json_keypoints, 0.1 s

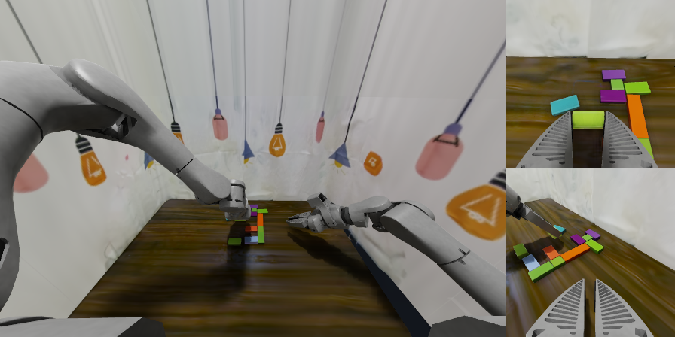R 363 -149 69, 51 57 -64, 75 -66 0, 15. L 406 83 52, 57 1 -82, 1 -100 0, 55. Base. Camera -122 25 585, 89 -1 -45, 0 -100 1
{"right": {"points": [301.8, -217.8, 146.3, 350.0, -137.6, 69.1, 376.1, -160.8, 69.2]}, "left": {"points": [337.3, 81.8, 151.0, 405.8, 45.3, 52.2, 405.3, 120.0, 52.4]}, "base": [0.0, 0.0, 0.000]}

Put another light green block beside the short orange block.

{"right": {"points": [301.9, -217.9, 146.1, 349.6, -137.4, 68.9, 376.8, -161.5, 69.0]}, "left": {"points": [329.8, 85.6, 149.3, 398.3, 53.5, 50.7, 398.1, 118.2, 50.7]}, "base": [-0.1, 0.3, 0.000]}
